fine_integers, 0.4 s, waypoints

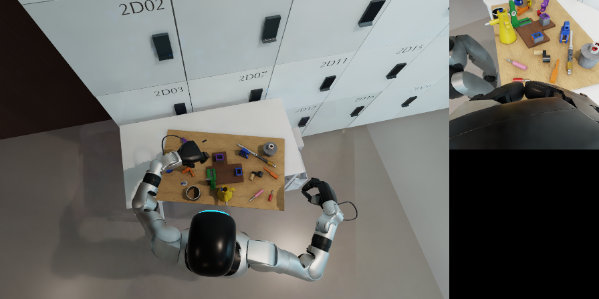R 239 -314 154, 14 80 -58, 97 -23 -7, 0, tips -25 84 130, -23 89 123, -55 42 57. L 333 106 102, -17 -22 -96, 42 -90 13, 24, tips 26 66 128, 31 99 126, 56 43 50. Camera -14 -21 1181, 36 2 -93, 8 -100 1
23922,-31419,15447,-18666,-14294,-8929,0,-2453,8368,13032,-2324,8887,12310,-5542,4183,5669,33311,10641,10242,28816,6094,-3221,2374,2605,6578,12774,3078,9878,12649,5628,4256,5000

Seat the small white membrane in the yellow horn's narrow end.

23662,-31724,15628,-18688,-14188,-9019,0,-2446,8411,13012,-2335,8918,12324,-5542,4184,5668,27834,16035,4925,30613,2499,-5274,2118,2582,6653,12760,3064,9827,12636,5628,4256,4999
